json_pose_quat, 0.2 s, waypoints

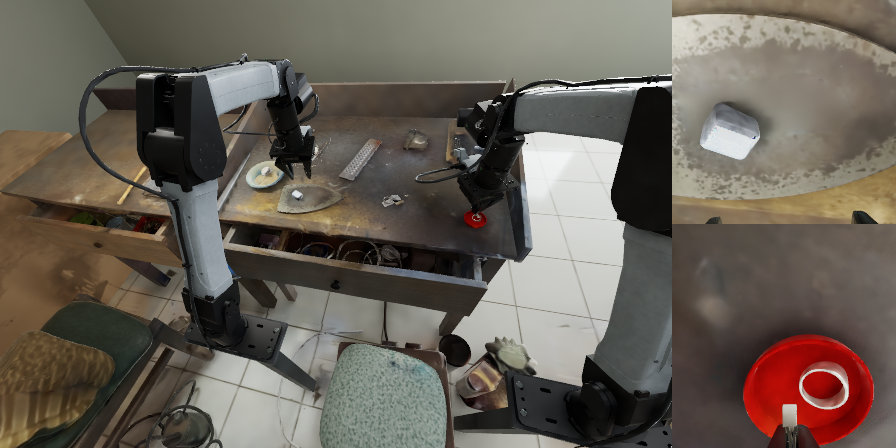R 370 -166 48, -1 0 -100, 42 -91 -1, 2. L 388 268 99, -2 0 -100, 18 -98 -1, 43. Camera -94 -3 559, 57 24 -79, 23 -96 -12
{"right": {"position": [0.370, -0.166, 0.048], "rotation": [0.003, -0.976, -0.216, 0.006], "gripper": 0.002}, "left": {"position": [0.388, 0.268, 0.099], "rotation": [0.002, -0.996, -0.088, 0.010], "gripper": 0.043}}

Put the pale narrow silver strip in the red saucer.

{"right": {"position": [0.369, -0.165, 0.042], "rotation": [0.001, -0.976, -0.216, 0.007], "gripper": 0.000}, "left": {"position": [0.389, 0.255, 0.098], "rotation": [0.001, -0.995, -0.096, 0.010]}}
